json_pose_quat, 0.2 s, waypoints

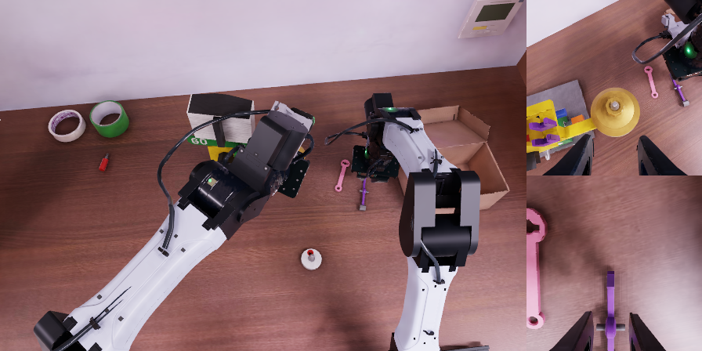R 431 -278 42, 5 -1 -100, -28 -96 0, 24. L 357 -61 309, 63 -36 -69, -53 -85 -5, 28. Camera -1 1 919, 47 -3 -88, -9 -100 -2
{"right": {"position": [0.431, -0.278, 0.042], "rotation": [0.004, 0.990, -0.139, 0.025], "gripper": 0.024}, "left": {"position": [0.357, -0.061, 0.309], "rotation": [0.088, 0.879, -0.264, 0.387], "gripper": 0.028}}

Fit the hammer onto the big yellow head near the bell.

{"right": {"position": [0.429, -0.276, 0.028], "rotation": [0.006, 0.989, -0.145, 0.019]}, "left": {"position": [0.357, -0.061, 0.308], "rotation": [0.088, 0.880, -0.264, 0.384]}}
